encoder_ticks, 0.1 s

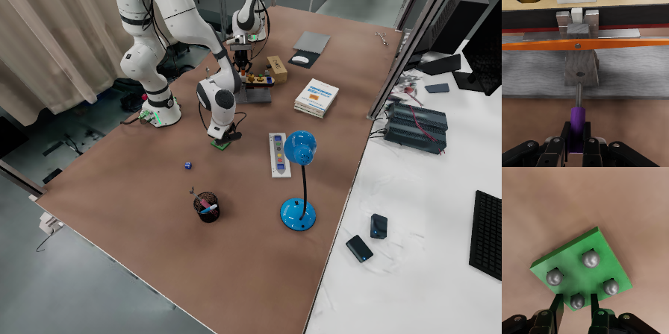R joints 15 11 -21 -147 23 135 12, 342 -527 26, -33 24 -91, -60 -80 1, 33. L joints -30 35 -38 -123 128 157 -119, 208 -71 48, 33 -55 -77, -86 -52 0, 16. Camera 856 -1152 849, -28 52 -81, 88 47 -1
2216,2173,1808,372,2306,3581,2187,33,1701,2446,1616,647,3500,3833,691,16

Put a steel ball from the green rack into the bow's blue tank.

2216,2173,1808,372,2306,3581,2187,29,1701,2446,1616,647,3500,3833,691,0
